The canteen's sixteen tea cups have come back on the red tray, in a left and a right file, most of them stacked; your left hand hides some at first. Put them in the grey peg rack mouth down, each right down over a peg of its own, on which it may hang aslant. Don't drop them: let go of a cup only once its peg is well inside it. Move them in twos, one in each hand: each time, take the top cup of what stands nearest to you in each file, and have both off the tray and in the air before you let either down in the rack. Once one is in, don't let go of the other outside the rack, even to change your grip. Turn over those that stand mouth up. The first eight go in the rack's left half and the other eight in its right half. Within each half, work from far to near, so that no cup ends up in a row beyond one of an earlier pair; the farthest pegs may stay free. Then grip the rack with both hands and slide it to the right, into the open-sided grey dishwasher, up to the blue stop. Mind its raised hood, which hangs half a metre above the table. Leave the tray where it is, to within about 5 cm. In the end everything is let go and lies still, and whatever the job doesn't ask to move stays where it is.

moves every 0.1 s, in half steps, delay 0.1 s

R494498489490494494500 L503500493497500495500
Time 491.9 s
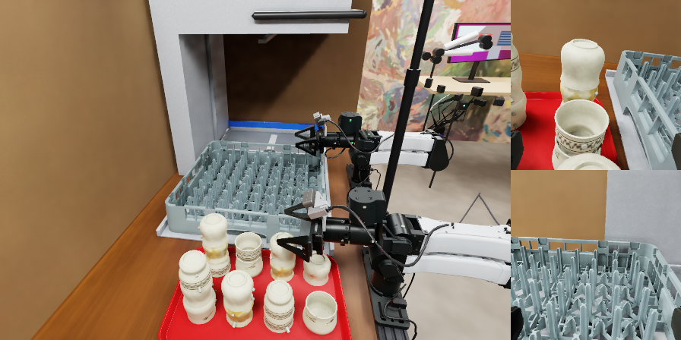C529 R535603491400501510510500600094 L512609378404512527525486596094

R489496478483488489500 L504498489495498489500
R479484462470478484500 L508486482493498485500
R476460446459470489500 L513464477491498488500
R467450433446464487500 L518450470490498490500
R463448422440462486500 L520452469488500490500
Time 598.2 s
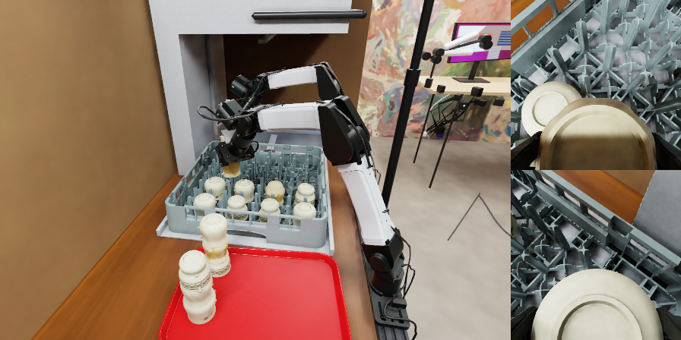C529 R470608511441574467453502588073 L473610465466575557586502550064

R504516481507490503490 L444500610515486511490
R502516483509490504490 L454498588515486511490
R502520483509490504490 L458494571514486509490
R504514483509492502490 L472488539510488506490
R504506483506492501490 L479480517509490504490
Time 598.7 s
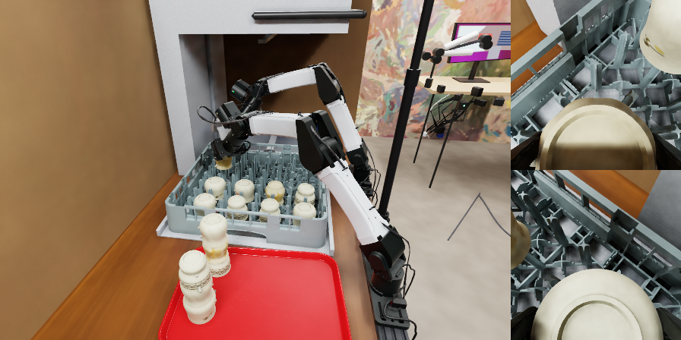C529 R471612511442574467450500587073 L467615484460569560585503553064

R503498485507494503490 L486474503507492505490
R501496485505496503490 L486472501507492505490
R501498485504496501490 L490476500505494503490
R503498485504496501490 L492478500504494501490
R504496489 L492476500505496503490
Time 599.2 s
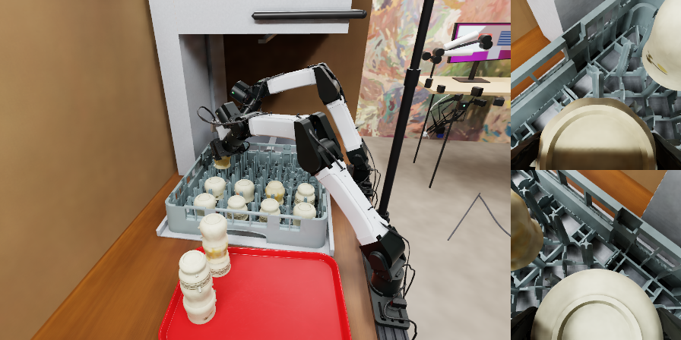C529 R471613509442574466448498586073 L465614485458567560583503555064

R503494493 L494482499
R500488500 L496490499
R500486500 L498490498
R500486500 L498490500
R502486500 L498490498
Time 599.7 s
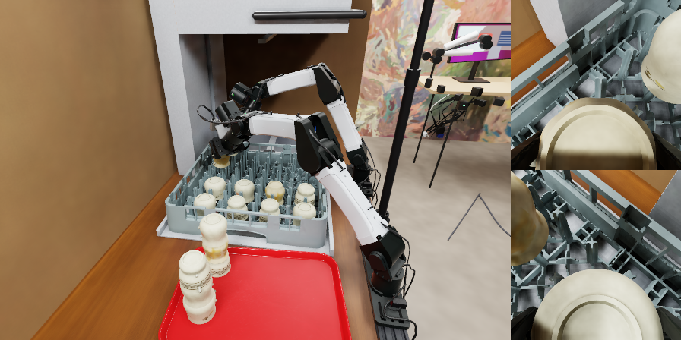C529 R471614509443575467448498585073 L465613485457567560583503556064

R500488500 L498490500
R500492500 L498490500
L498492498
hold
hold
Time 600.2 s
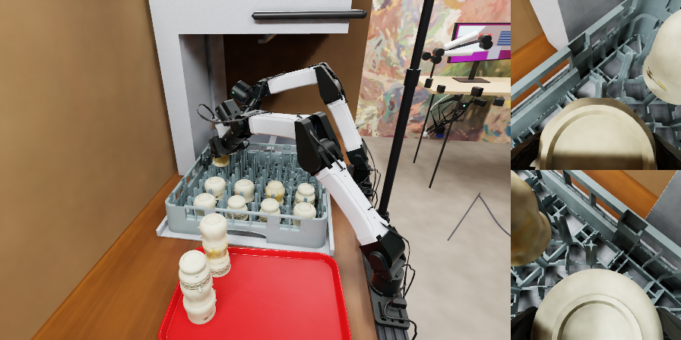C529 R471612509442574467448497585073 L465612485456566561583503556064

hold
R500514498499498496490 L502514500497500497490
R500530498499498494490 L504528499495500495490
R500558498497496488490 L502556500490500492490
R498588498497494484490 L502586500487500488490
R498604498496494480490 L500604500485500489490
R498616498495494479490 L500614500485502487490
R498596498496496482490 L500598500487502488490
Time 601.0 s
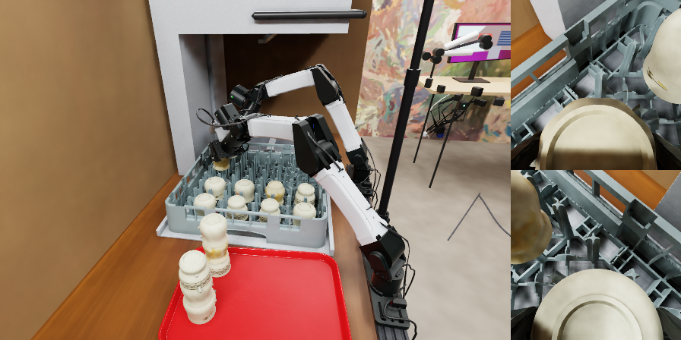C529 R471620509446577465445499584073 L465619485458570558583502556064

R498574498497496486490 L502578500490502492490
R498556500498498490490 L502554500492500493490
R498548500498498492490 L502542500493500495490
R498544500498500492490 L502542498493500495490
R498544500498500492490 L502542498495502495490
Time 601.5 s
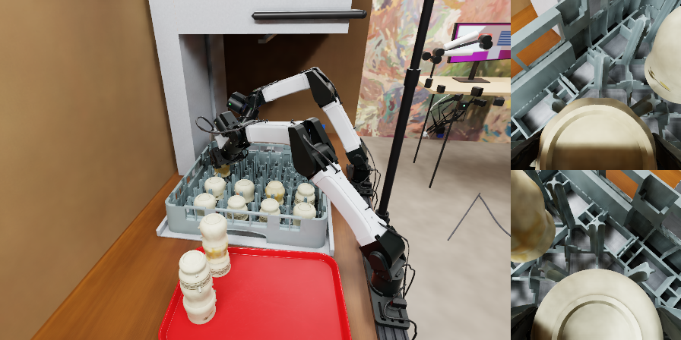C529 R471623509448578465444500583073 L465624485459571557583502556064

R500546500498500490490 L502542498493502495490
R500546500496500491490 L504542499493502495490
R500540500496500493490 L504538499495500495490
R500522500 L502524498
R500504500 L502508498
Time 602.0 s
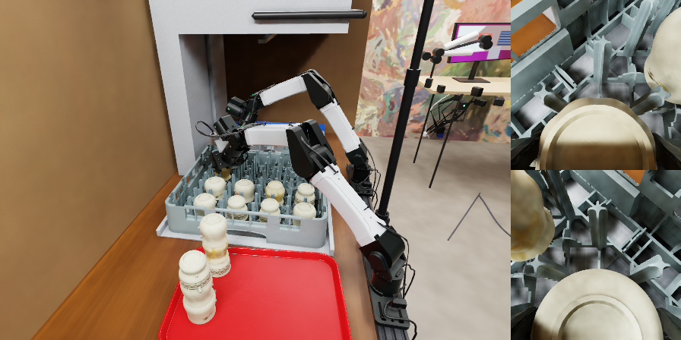C529 R471629508451579464444504583073 L465629485461573556583501556064

hold
hold
R500500500500500500522 L502502500500500500524
R500500500500500500522 L502502500498500500524
R500500500500500500519 L502502498498500500520
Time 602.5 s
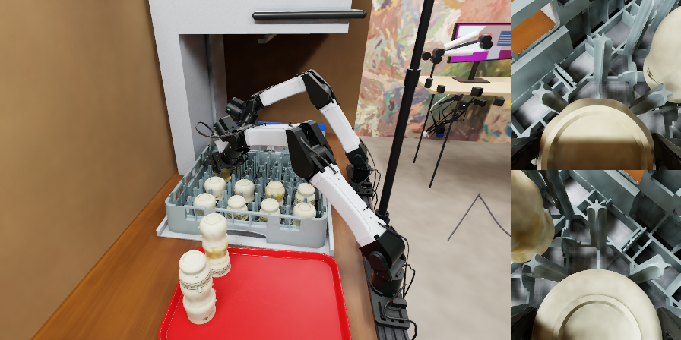C529 R471629508451579464444503583093 L465629485461573556583501556086

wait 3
R500486500500502502500 L502488498500500502500
R500474500 L502476498503500503500
R500450500502504508500 L502452500505500505500
R498426500503506512500 L502430500510500508500
R498400500502508518500 L500402500513498512500
R498380500503510522500 L502378500518498515500
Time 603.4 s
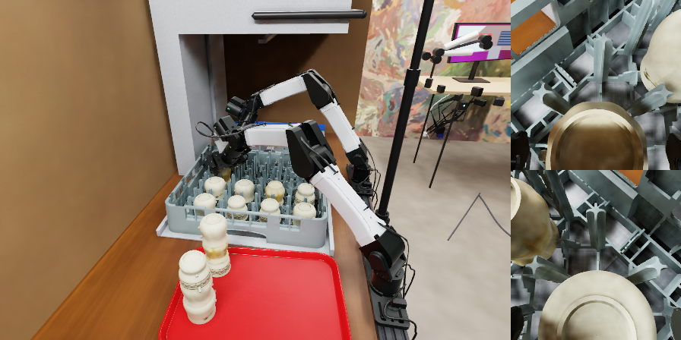C529 R470626509449578464445502583093 L465627485460573556583502556087

R502382483504508518500 L500370473513498514500
R505396466507506513500 L501376449508496508500
R506414435508502507500 L502396414501496504500
R510426416506502501500 L497414384496494499500
R512432395505502497500 L491430353493490495500
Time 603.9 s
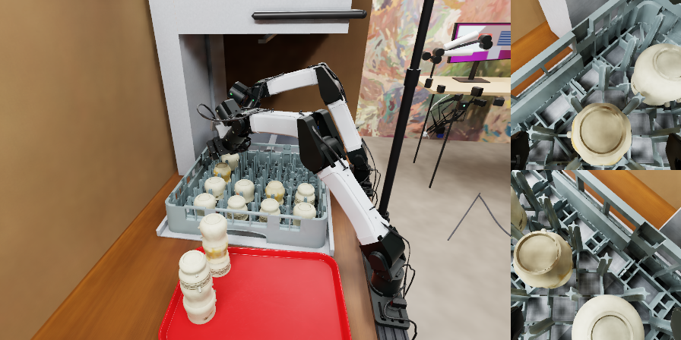C529 R470610499444576466444496583093 L466610476457571556581504558087

R514436386505504497500 L492436342492488493500
R512440375505506497500 L501442334494488493500
R512442366503508497500 L506446331496490493500
R510446359502510498500 L510454322496488493500
R505444356502510500500 L511460315496486493500
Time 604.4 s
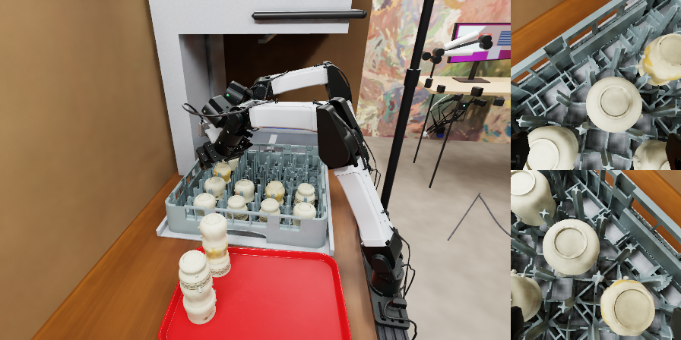C529 R473607467452580464438498579093 L464603440456578544574503567087

R505446352498512502500 L515468313497484495500
R500452351497514505500 L515472315499482496500
R498470351495518505500 L517476316500480498500
R492482350495518505500 L518480320500480500500
R489498355493520506500 L520484328500478502500
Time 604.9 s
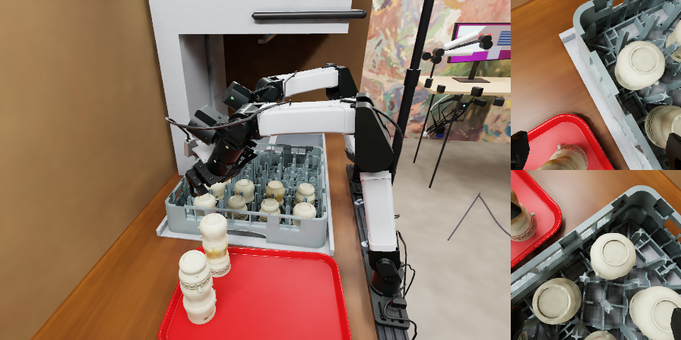C529 R475599430451578461436498577093 L464599398453582532560504580087

R488502359491522506500 L519488334502478502500
R488500370490524508500 L520490346503480503500
R485494376488524511500 L520492356503480505500
R485492393486524513500 L520492377504484507500
R483494403486522513500 L517490392504486509500
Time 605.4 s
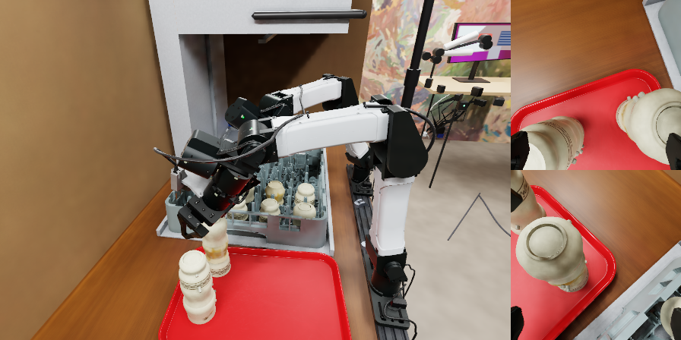C529 R476600398445572457439500579093 L465600363447582520542505591087

R482496428488522511500 L514486415504490509500
R481494443490520510500 L514488433504492509500
R482492473493518508500 L511486467504498507500
R482490494495514505500 L510486492504502507500
R483488506497512505500 L509486504503504505500
